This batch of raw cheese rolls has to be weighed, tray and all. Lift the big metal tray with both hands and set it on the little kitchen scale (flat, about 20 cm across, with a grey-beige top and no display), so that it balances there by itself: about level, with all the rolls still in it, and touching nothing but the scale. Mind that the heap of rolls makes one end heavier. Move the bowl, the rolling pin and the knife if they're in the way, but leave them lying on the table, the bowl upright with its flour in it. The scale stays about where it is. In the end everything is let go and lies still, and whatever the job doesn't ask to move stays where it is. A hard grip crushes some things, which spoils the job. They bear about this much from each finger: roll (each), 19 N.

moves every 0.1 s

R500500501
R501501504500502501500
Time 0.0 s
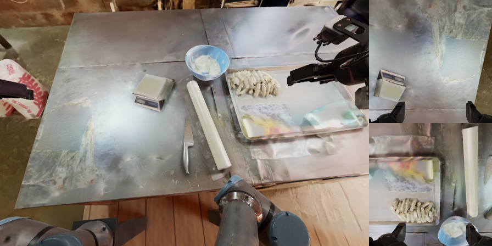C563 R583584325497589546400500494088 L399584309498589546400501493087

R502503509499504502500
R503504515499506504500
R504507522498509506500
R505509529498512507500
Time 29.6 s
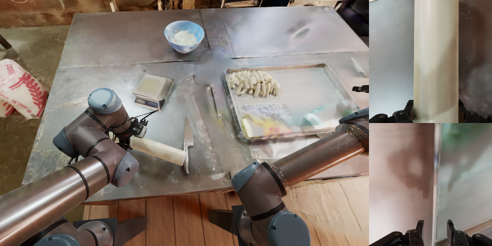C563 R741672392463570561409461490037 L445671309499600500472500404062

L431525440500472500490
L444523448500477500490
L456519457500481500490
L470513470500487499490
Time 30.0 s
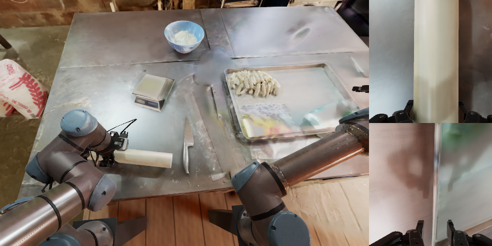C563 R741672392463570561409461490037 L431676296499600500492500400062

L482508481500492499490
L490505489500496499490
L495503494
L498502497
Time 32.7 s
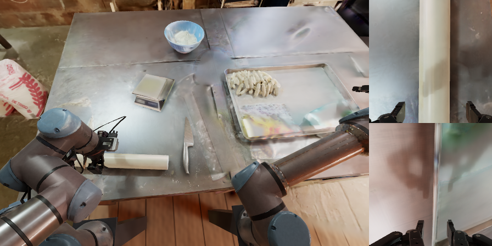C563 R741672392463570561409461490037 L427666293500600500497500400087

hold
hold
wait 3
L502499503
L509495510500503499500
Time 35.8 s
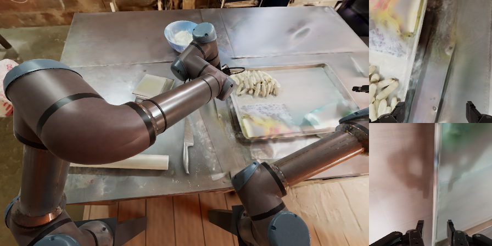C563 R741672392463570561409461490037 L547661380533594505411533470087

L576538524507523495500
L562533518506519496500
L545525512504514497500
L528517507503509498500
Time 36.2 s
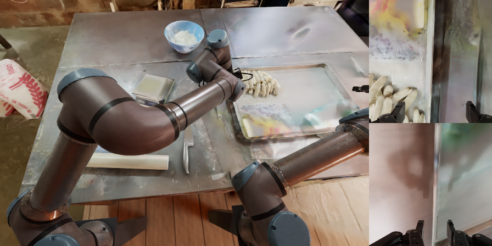C563 R741672392463570561409461490037 L563668385538592504408538487087

L516511503502505499500
L508507501
L504504501
L502503500
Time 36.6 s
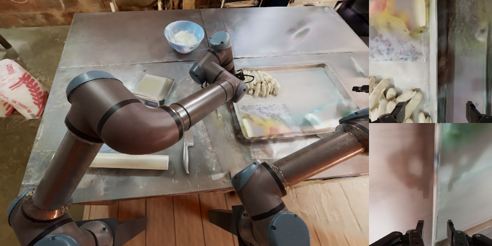C563 R741672392463570561409461490037 L566670386539592504408539490087

L501502500
hold
hold
hold
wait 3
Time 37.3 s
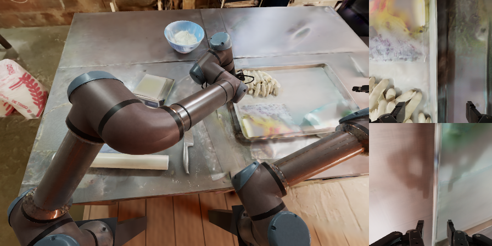C563 R741672392463570561409461490037 L566671386539592505408539490087

R498504503500501500490 L502504501500500500460
R497507506500501500490 L504509502500501500460
R496508507500501500490 L505510502500501500460
R496505508 L505510502
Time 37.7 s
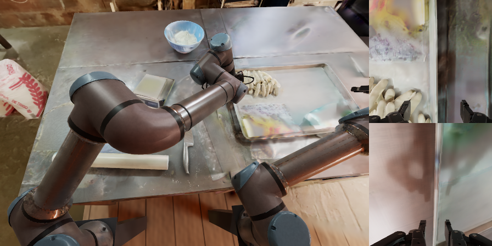C563 R741674392464571561408461491029 L567672386538592504408539491067

R497505507 L505509501500500500460
R497504506 L504508501499500500466
R495508508 L505511500499500500479
R493512511 L507515501500500500479
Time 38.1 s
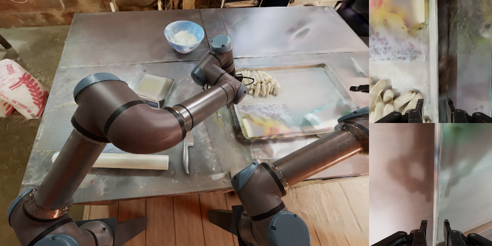C563 R740674394464571561408461491027 L568674386538592504408539491031

R492516513 L508518500500500500490
R491518514 L509521501
R491519515 L509521501
R492517513500500500495 L508519501500500500495
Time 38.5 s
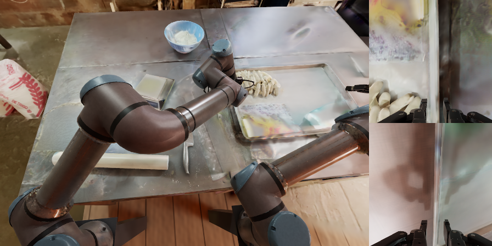C563 R738678397464571561408461491027 L570679387538592504408539491026

R493515511500500500495 L507516501500500500495
R494511508500500501490 L505512500500500500490
R495509506500500501490 L504508500500500500490
R497506503500500501489 L502505500500500500490
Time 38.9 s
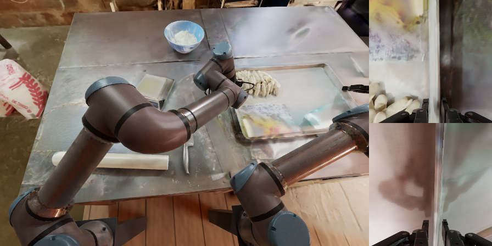C563 R737681399464570561408461491020 L571682387538592504408539491019

R498504502500500500491 L501502500500500500491
R499502501500500500491 L501501500500500500492
R499501501500500500493 L500500500500500500493
R499501500500500500487 L500500500500500500487
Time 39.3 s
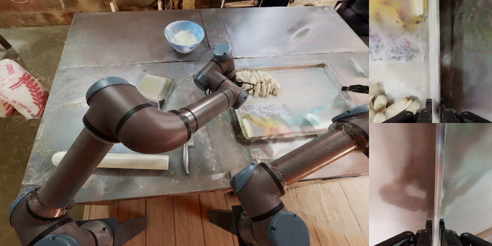C563 R737681400464570561408461491012 L571683387538592504408539491010

R500500500500500500488 L500499500500500500488
R500499499500500500490 L500499500500500500490
R501498499500500500491 L499498500500500500491
R501496499500500500494 L499496500500500500492
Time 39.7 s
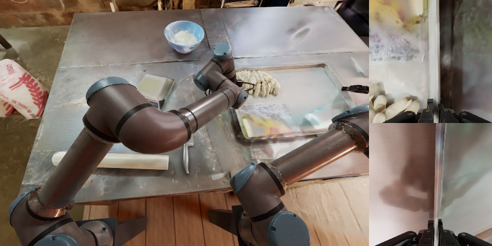C563 R736682400464570561408461491007 L571683387538592504408539491008

R501493499500500500494 L499493500
R498487499500500500494 L496487500
R495481499 L494481500
R487476500 L486476500
R480473500 L478472501
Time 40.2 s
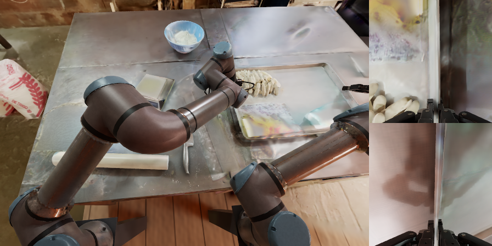C563 R735679399463570561409460491007 L570681386538593504408538491008

R471471500 L470470501
R465470500 L464468501
R459467500 L458466501
R455465500 L453464500
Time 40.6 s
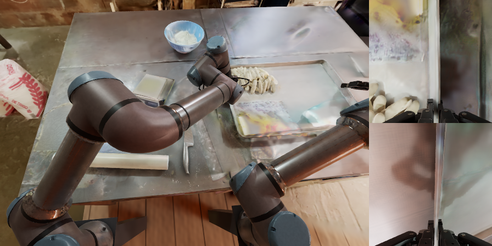C563 R727673399463570561409460491007 L562675386538593504408538491008

R453465500 L452463500
R453465500 L452463500
R459469500 L457467500
R464473500 L463471500
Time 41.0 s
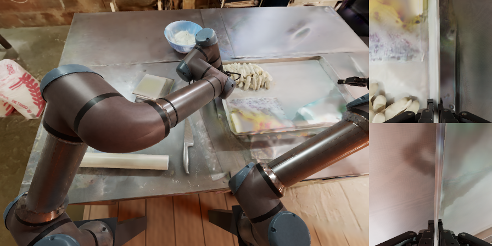C563 R716666399463571561409460491007 L551668386538593504408538491008

R475480500 L474478500
R485486500 L484484500
R492490500 L491488500
R497493500 L496491500
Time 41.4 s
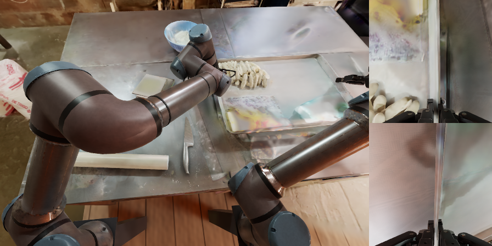C563 R711663399463571561409460491007 L546664386538593504408538491008

R499494501 L498493500
R501495501 L499496501
R501495501 L500498501
R502496500
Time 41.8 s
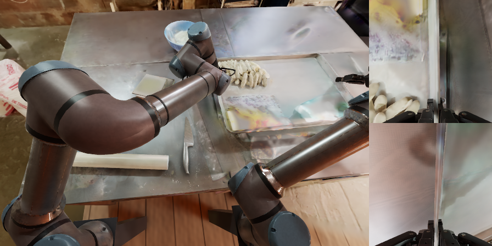C563 R710662399463570561409460491007 L545662386538592504408539491008

R502497500
R502498500 L501502501
R502499500 L501503501
R502499500 L501503501
R496499500 L495503501
R490499500 L489503500
R484500499 L483504500
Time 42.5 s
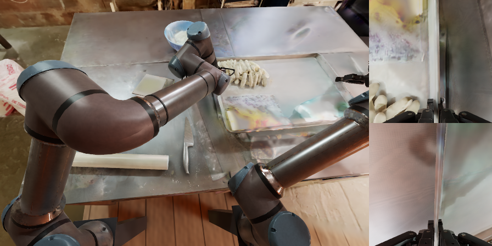C563 R709662399463570561409461491007 L544662386539592504408539491008

R480500499 L479504500
R478500499 L478504500
R477500499 L477504500
R477500499 L476504500
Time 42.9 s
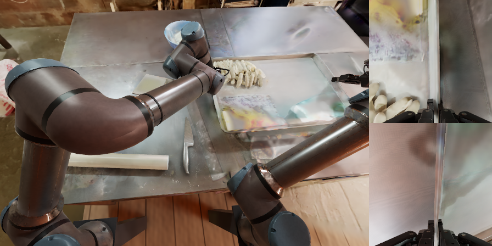C563 R704662399463570561409461491007 L539662386539592504408539491008

R477500500 L476504500
R477500500 L476504500
R477500500 L476504500
R477500499 L476504500
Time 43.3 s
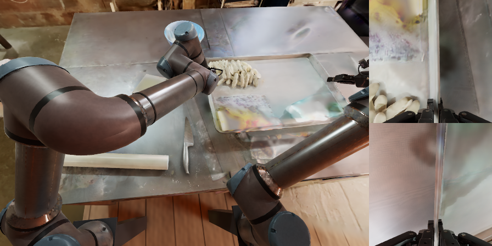C563 R698662399463570561409461491007 L533663386539592504408539491008

R477500499 L476504500
R477500499 L476504500
R477500499 L476504500
R477500500 L476504500
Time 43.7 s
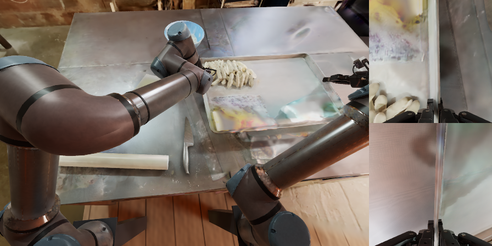C563 R692663399463570561409461491007 L527663386539592504408539491008

R477500500 L476504500
R477500500 L476504501
R477500500 L477505501
R477500499 L477505500
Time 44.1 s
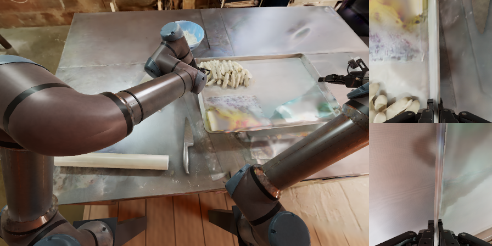C563 R686663399464570561409461491007 L521663386539592504408539491008

R476500499 L476505500
R476500499 L476504500
R476500499 L476504500
R476500500 L476504500
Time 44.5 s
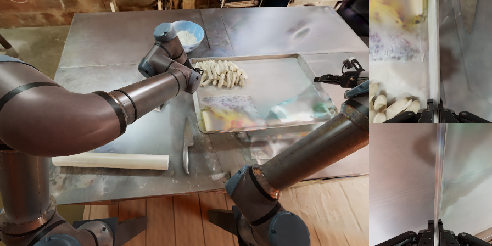C563 R680663399464570561409461491007 L515663386539592504408539491008

R477500500 L477504500
R477501500 L477504500
R477501499 L477504500
R477501499 L477504500
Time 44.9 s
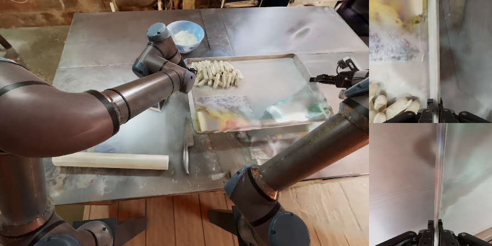C563 R674663399464570561409461491007 L509664385539592504408539491008

R476501499 L477504500
R476501499 L477504500
R476501500 L476504500
R476501500 L477504500
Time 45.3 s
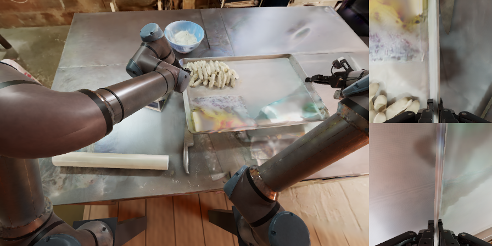C563 R668663398464570561409461491007 L503664385538592504408539491008

R476501500 L477504500
R476501500 L477504500
R476501499 L477504500
R476501499 L477504500
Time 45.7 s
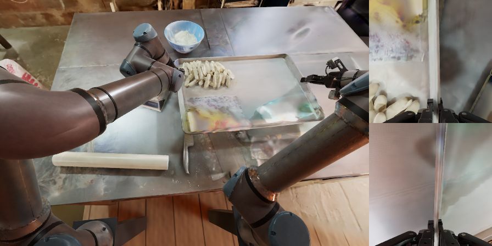C563 R662663398464570561408461491007 L497664385538592504408539491008

R476501499 L477504500
R476501500 L477504501
R476501500 L477504501
R476501500 L477504501
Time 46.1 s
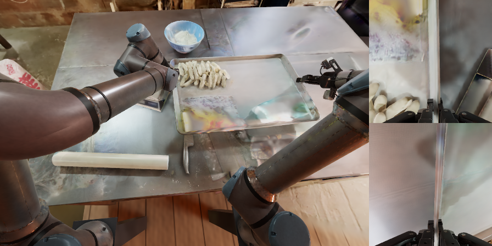C563 R656664398464570561408461491007 L491665385538592504408539491008

R476501500 L477504500
R476501499 L477504500
R476501499 L477504500
R476501499 L477504500
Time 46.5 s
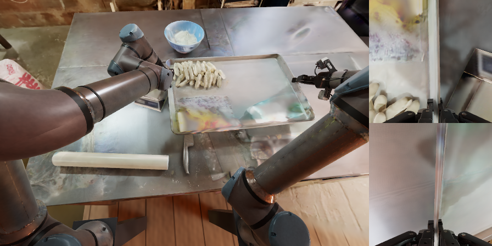C563 R650664398464570561408461491007 L485665385539592504408539491008

R476501500 L477504500
R476501500 L477504500
R476501500 L477504500
R476501500 L477504500
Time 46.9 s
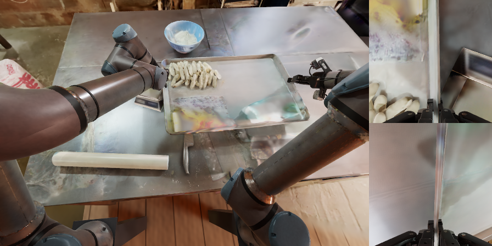C563 R644664398464570561408461491007 L479665385539592504408539491008

R476502500 L477504500
R476502500 L477504500
R476502500 L477504500
R476501499 L477504500
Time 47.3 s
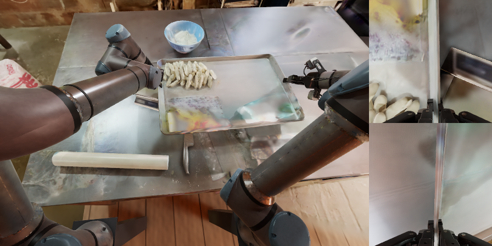C563 R638664398464570561408461491007 L473665385538592504408539491008

R476501499 L477504500
R476501499 L477504500
R475501500 L477504500
R475501500 L477504500
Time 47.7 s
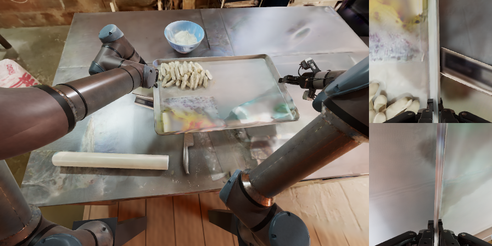C563 R632664398464570561408461491007 L467666385538592504408539491008

R475501500 L477504500
R476501500 L477504500
R476502500 L477504500
R476502500 L477504500
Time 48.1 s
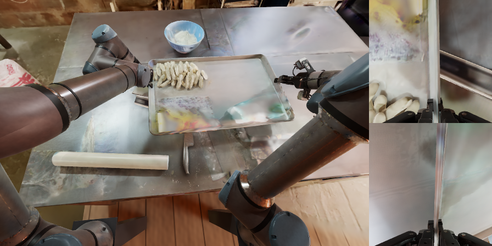C563 R626665398464570561408461491007 L461666385538592504408539491008

R476502500 L477504500
R476501500 L477504500
R476501500 L477504500
R476501500 L477504500
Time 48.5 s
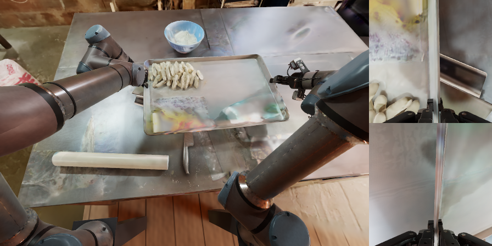C563 R620665398464570561408461491007 L455666385538592504408539491008

R476501500 L477504500
R475501499 L477504500
R475501499 L477504500
R475502500 L477504500
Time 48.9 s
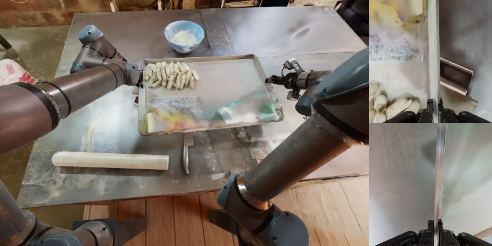C563 R614665397464570561408461491007 L449666385538592504408539491008

R475502500 L478504500
R476502500 L478504500
R476501500 L478504500
R475501500 L478504500
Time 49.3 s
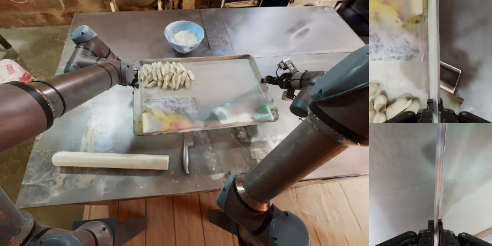C563 R608665397464570561408461491007 L444667384538592504408539491008

R475501500 L478504500
R475501500 L477504500
R475502500 L477504500
R475502500 L477504500
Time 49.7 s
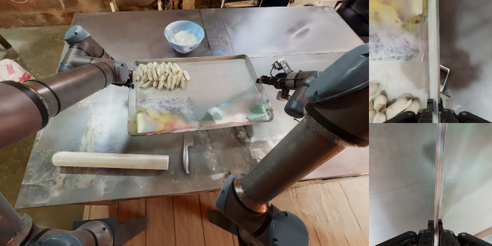C563 R602666397464570561408461491007 L438667384538592504408539491008

R475502500 L478504500
R476501500 L478504500
R476501500 L478504501
R475501500 L478503501
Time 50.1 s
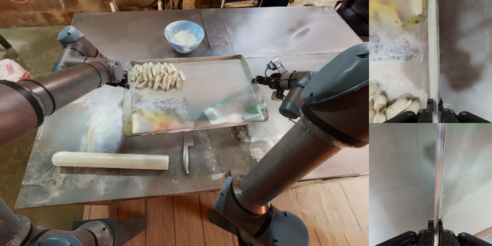C563 R597666397464570561408461491007 L432667384538592504408539491008

R475501500 L478503501
R475502500 L478504501
R475502500 L478504501
R475502500 L478505502
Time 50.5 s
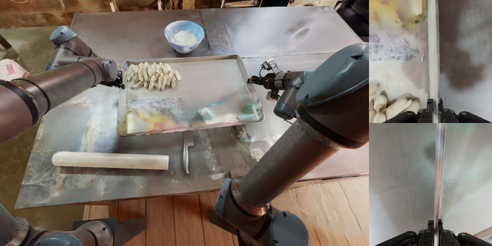C563 R591666397464570561408461491007 L426667384538592504408539491008

R475502500 L478505502
R475501499 L478505502
R475501499 L478505502
R475501499 L478505501
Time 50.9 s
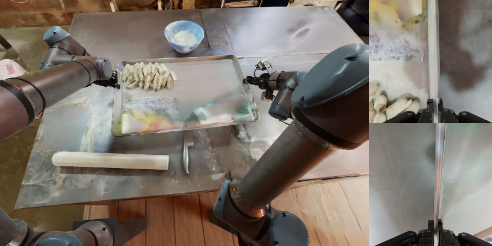C563 R585666397464570561408461491007 L420668384538592505408539491008

R475502500 L478505501
R475502500 L478505501
R475502500 L478505501
R475502500 L478506501
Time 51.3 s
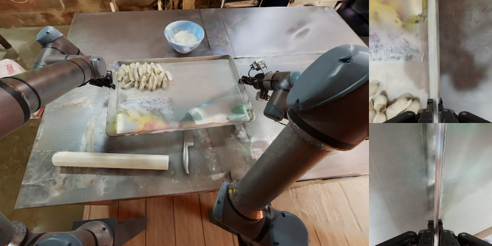C563 R579666397464570561408461491007 L414668383538592505408539491008

R475502500 L478506501
R475502500 L478506502
R475502500 L478506502
R479502500 L482505502
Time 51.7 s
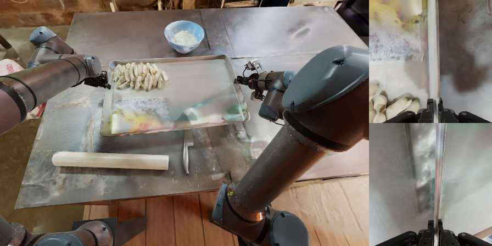C563 R573666397464570561408461491007 L408668383538592505408539491008

R480505500 L483508502
R480509500 L483511501
R483512500 L486514501
R485513500 L488515501
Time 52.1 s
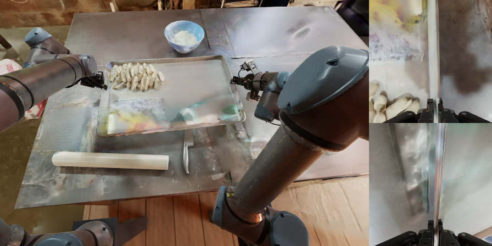C563 R568668397464570561408461491007 L403669383538592505408539491008

R490513500 L493515502
R494513500 L497515502
R496511500 L499513503
R498510500 L501512502
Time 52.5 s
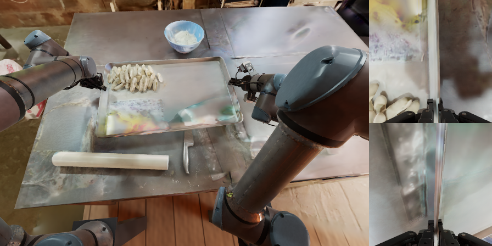C563 R567670397464570561408461491007 L402672383538592505408539491008

R499508500 L502511502
R499507500 L502509502
R499505500499500500520 L502508501499500499518
R499504500499500500520 L502507501499500499518
